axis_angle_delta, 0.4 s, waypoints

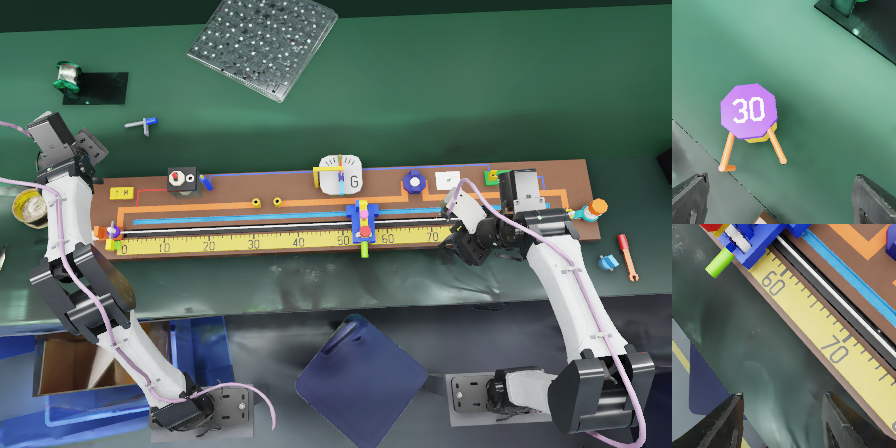R 300 -210 160, 16 50 -85, 73 -64 -25, 38. L 543 574 114, 52 43 -74, 64 -77 0, 66. Camera 81 24 1084, 27 -1 -96, -5 -100 0

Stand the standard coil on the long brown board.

right position: 0.0 0.0 0.0; gripper: 3.8
left position: 0.7 3.0 -3.0; rotation: 0.28 -0.21 0.94 7.1; gripper: 6.6
